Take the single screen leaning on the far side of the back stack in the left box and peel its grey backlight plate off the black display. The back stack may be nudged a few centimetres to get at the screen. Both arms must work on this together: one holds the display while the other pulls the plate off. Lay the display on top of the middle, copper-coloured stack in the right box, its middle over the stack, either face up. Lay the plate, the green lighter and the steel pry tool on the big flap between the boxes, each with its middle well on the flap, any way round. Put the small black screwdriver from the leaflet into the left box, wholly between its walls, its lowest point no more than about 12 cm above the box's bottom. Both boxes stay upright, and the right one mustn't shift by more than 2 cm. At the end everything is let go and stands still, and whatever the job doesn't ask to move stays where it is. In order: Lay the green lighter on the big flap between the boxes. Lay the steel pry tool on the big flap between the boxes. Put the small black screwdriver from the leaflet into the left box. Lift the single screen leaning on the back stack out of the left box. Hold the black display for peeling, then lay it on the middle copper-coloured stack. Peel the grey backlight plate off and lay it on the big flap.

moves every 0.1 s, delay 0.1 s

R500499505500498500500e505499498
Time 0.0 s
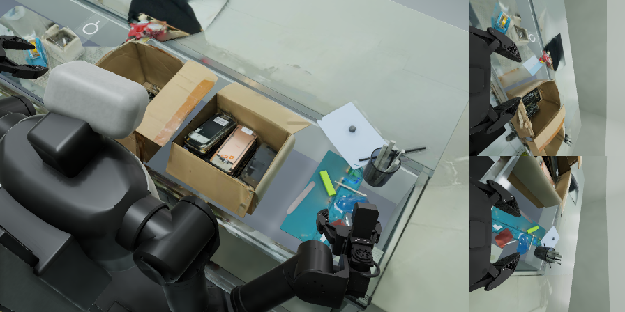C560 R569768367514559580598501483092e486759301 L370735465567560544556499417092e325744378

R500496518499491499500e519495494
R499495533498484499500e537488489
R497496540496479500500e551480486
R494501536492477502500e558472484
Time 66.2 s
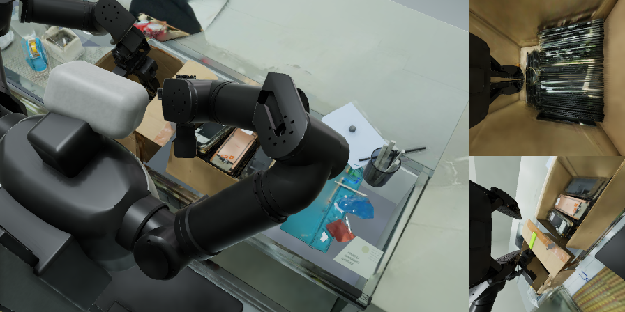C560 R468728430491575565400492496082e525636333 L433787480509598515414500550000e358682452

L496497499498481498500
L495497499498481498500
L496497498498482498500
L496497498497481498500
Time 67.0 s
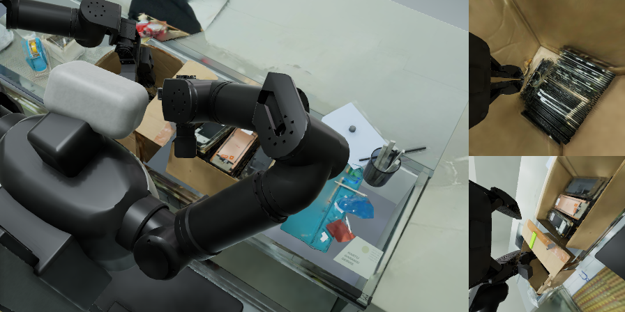C560 R468728430491575565400492496082e525636333 L430784480506599513400506499000e351684449

L496497498498482498500
L496497498498481498500
L496497498497481498518
L496497498497481499518
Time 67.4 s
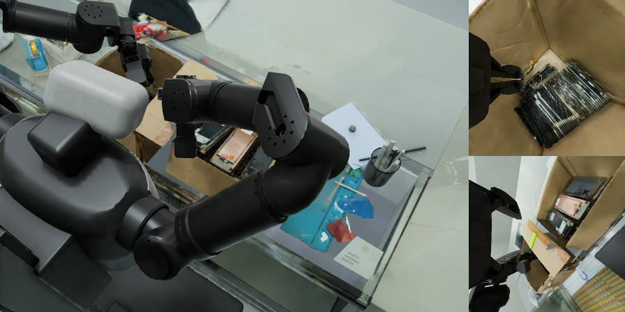C560 R468728430491575565400492496082e525636333 L428783480506599512405509472001e349685449

L496497499498481499515
L497497498498482498506
L497496498498482498500
L497496499498481498500
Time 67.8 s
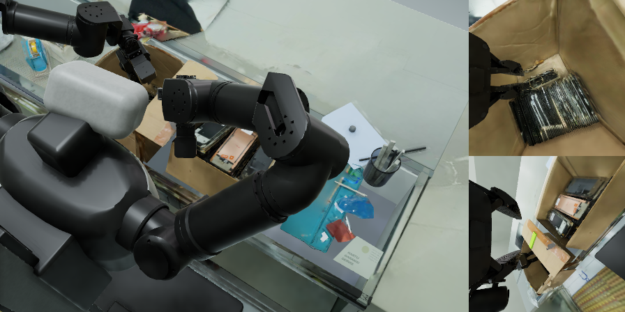C560 R468728430491575565400492496082e525636333 L427782480505599510417509446017e348685449

L498496498498481498500
L498497498498481498500
L498496498498482498500
L498496499498482499500
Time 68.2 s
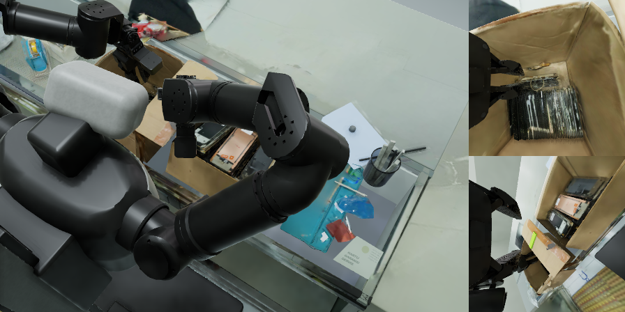C560 R468728430491575565400492496082e525636333 L425780480505600508436509424017e349686449

L500497499499490499500
L502499500
hold
hold
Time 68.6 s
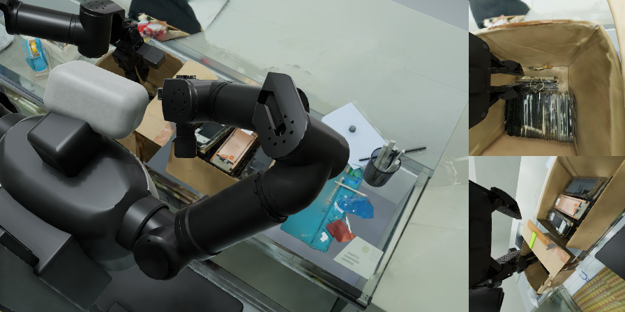C560 R468728430491575565400492496082e525636333 L425780480505600508446509417017e350687449

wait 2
L499501499
L499502499
L500503499
L500503499
L500502499
L500502499
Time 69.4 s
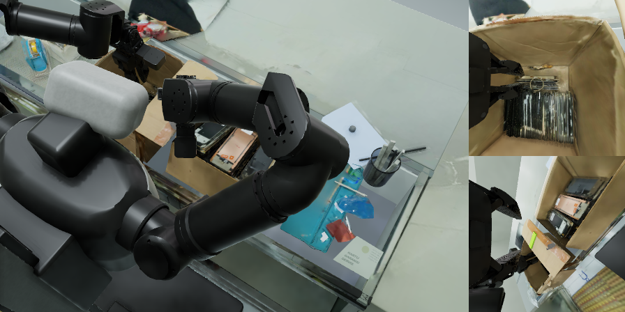C560 R468728430491575565400492496082e525636333 L424781479505600507446509416017e350687449

L500502499
L500502499
L500502499
L500503499
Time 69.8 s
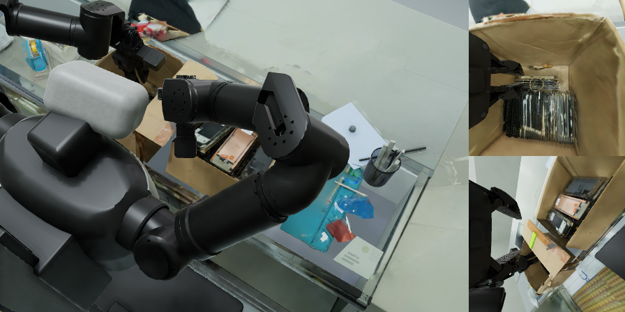C560 R468728430491575565400492496082e525636333 L424781479505600507446509416017e350687449

L500503499
L500503499
L501503499
L501502499
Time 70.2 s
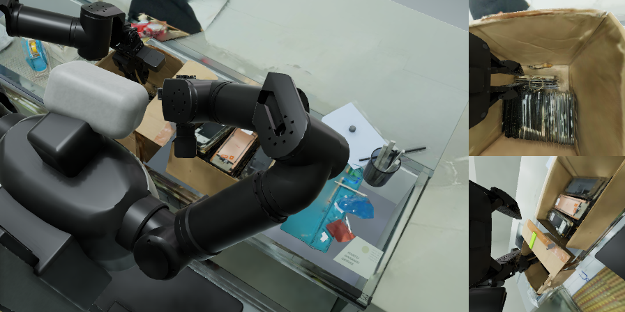C560 R468728430491575565400492496082e525636333 L424782479505600507446509416017e350688449

L500502499
hold
L500502499
L500503499
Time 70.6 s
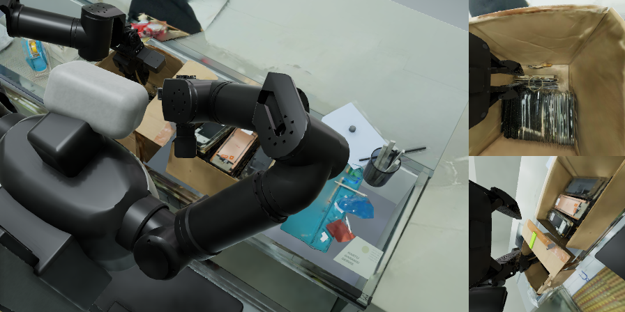C560 R468728430491575565400492496082e525636333 L424783479505600507446509417017e350688449

L500503499
L500503499
hold
L500502500
